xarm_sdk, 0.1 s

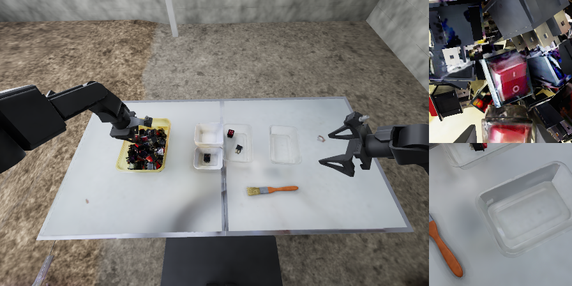R 455 -299 195, 34 54 -77, 85 -53 -1, 99. L 574 344 67, -1 -5 -100, -100 -1 1, 38. Base. Camera 220 27 640, 49 1 -87, 0 -100 -1
right.set_servo_cartesian([454.9, -299.3, 194.8, -179.6, -39.9, 57.6])
right.set_gripper_position(842)
left.set_servo_cartesian([574.3, 343.8, 67.5, 179.6, -3.0, -89.4])
left.set_gripper_position(322)
base.move(0.0, 0.0, 0.0)

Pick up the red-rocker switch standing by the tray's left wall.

right.set_servo_cartesian([454.8, -299.2, 194.7, -179.5, -39.8, 57.7])
right.set_gripper_position(841)
left.set_servo_cartesian([573.7, 343.8, 66.8, 179.6, -3.0, -89.5])
left.set_gripper_position(276)
